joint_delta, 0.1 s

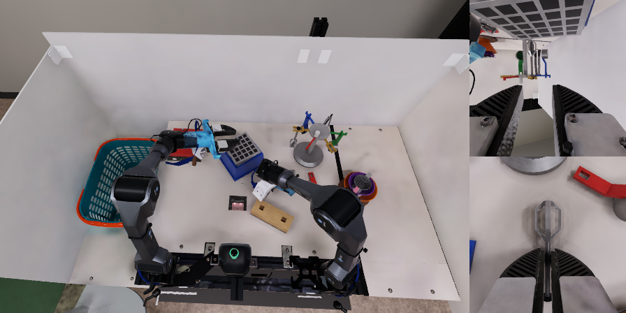R joints 41 110 -70 -30 60 -74, 327 -135 181, 27 -34 -90, -74 -67 3, 7. L joints -3 109 -72 -85 60 -61, 432 56 328, 34 -88 -33, 93 36 2, 33. Camera -89 29 1077, 50 3 -86, 4 -100 -1

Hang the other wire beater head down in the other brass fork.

R499479479515528481493 L500500500500500500501
